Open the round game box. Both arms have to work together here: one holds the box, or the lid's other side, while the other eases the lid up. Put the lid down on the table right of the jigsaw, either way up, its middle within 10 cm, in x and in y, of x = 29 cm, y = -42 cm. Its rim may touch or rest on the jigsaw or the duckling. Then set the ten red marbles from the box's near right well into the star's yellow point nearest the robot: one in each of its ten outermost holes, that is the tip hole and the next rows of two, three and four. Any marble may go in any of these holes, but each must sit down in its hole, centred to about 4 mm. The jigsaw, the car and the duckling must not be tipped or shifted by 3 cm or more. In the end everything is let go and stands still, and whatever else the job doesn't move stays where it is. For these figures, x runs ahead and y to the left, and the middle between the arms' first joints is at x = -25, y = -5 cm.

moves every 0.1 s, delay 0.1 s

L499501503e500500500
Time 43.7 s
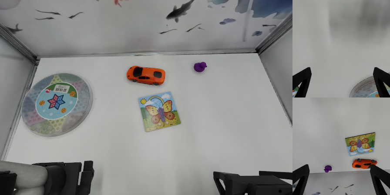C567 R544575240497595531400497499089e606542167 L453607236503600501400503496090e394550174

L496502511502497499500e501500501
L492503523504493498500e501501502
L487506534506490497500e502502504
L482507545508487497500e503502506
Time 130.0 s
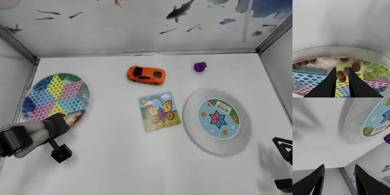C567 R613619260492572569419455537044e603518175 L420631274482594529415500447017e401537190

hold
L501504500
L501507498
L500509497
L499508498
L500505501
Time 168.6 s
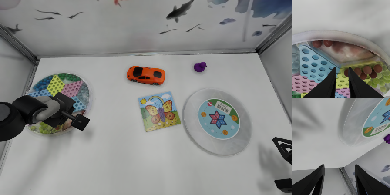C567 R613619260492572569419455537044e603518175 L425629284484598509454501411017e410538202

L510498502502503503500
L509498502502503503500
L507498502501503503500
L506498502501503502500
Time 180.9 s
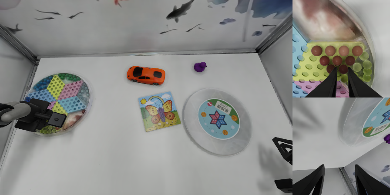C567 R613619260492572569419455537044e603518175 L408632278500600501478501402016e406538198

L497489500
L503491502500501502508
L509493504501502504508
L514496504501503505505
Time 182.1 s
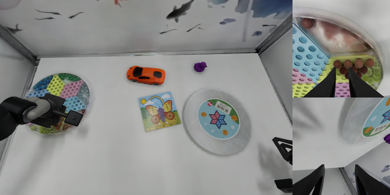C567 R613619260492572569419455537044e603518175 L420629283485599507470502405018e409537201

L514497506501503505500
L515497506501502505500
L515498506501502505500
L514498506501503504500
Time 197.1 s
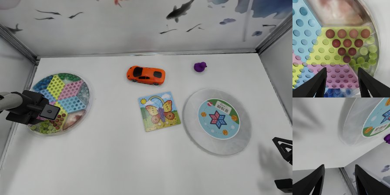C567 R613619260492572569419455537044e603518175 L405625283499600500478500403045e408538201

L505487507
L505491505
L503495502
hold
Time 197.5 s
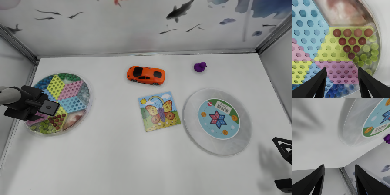C567 R613619260492572569419455537044e603518175 L407622285499600501477501403045e408537201

hold
hold
hold
hold
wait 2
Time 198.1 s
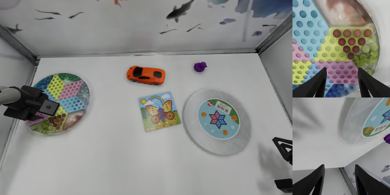C567 R613619260492572569419455537044e603518175 L407622285500600500477500403045e408537201

hold
hold
hold
hold
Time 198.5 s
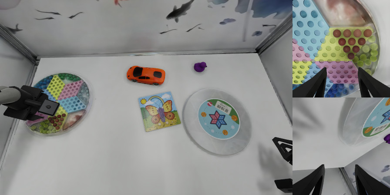C567 R613619260492572569419455537044e603518175 L407622285500600500477500403045e408537201

hold
hold
hold
hold
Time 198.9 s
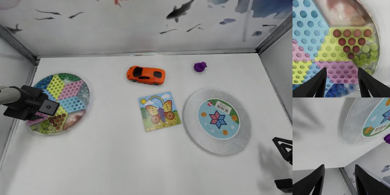C567 R613619260492572569419455537044e603518175 L407622285500600500477500403045e408537201

done
